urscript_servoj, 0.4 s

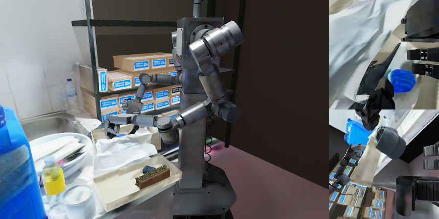R joints -98 105 -107 100 165 73 100, 399 -155 44, 22 98 0, 14 -3 99, 113, tips -60 -33 151, -97 -161 147, -73 -182 144, -6 -90 64. L joints -61 -107 -106 102 -91 -52 -57, 389 201 81, -4 -4 -100, 99 -12 -3, 49, tips -57 82 129, -70 148 128, -40 155 128, -11 105 32. Torso joints 123. Base. Camera 222 1184 581, -5 -94 -34, -100 5 0
servoj([-1.7186, 1.8373, -1.8759, 1.7485, 2.8738, 1.2680, 1.7500]) # right
rq_move(23) # right
set_thumb([-0.060, -0.033, 0.151]) # right
set_index([-0.097, -0.161, 0.147]) # right
set_middle([-0.073, -0.182, 0.144]) # right
set_ring([-0.006, -0.090, 0.064]) # right
servoj([-1.0668, -1.8589, -1.8442, 1.7723, -1.5854, -0.9004, -1.0012]) # left
rq_move(158) # left
set_thumb([-0.057, 0.082, 0.129]) # left
set_index([-0.070, 0.148, 0.128]) # left
set_middle([-0.040, 0.155, 0.128]) # left
set_ring([-0.011, 0.105, 0.032]) # left
set_torso([0.123])
set_base([0.000, 0.000, 0.0000])

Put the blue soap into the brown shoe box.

rq_move(22) # right
set_thumb([-0.060, -0.034, 0.151]) # right
set_index([-0.097, -0.162, 0.147]) # right
servoj([-1.0667, -1.8627, -1.8414, 1.7427, -1.6090, -0.9005, -0.9627]) # left
rq_move(107) # left
set_thumb([-0.058, 0.073, 0.135]) # left
set_index([-0.069, 0.146, 0.128]) # left
set_middle([-0.048, 0.175, 0.130]) # left
set_base([0.000, 0.000, 0.0001])
